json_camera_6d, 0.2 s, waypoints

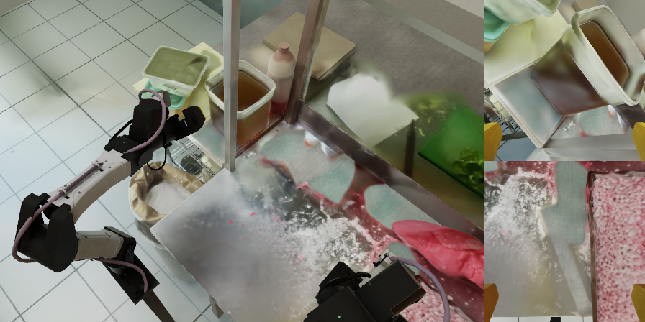R 227 255 716, 36 18 91, 70 60 -40, 94. L -155 -110 1069, 41 -38 83, 80 -29 -53, 94. Camera 1056, 0 -55 -84
{"right": {"position": [0.227, 0.255, 0.716], "rotation": [0.617, -0.781, -0.093, 0.697, 0.598, -0.396], "gripper": 0.094}, "left": {"position": [-0.155, -0.110, 1.069], "rotation": [-0.441, -0.878, -0.187, 0.798, -0.288, -0.528], "gripper": 0.094}}

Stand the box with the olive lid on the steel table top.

{"right": {"position": [0.227, 0.255, 0.716], "rotation": [0.617, -0.781, -0.093, 0.697, 0.598, -0.396], "gripper": 0.094}, "left": {"position": [-0.154, -0.141, 1.083], "rotation": [-0.676, -0.708, -0.206, 0.644, -0.431, -0.632], "gripper": 0.094}}
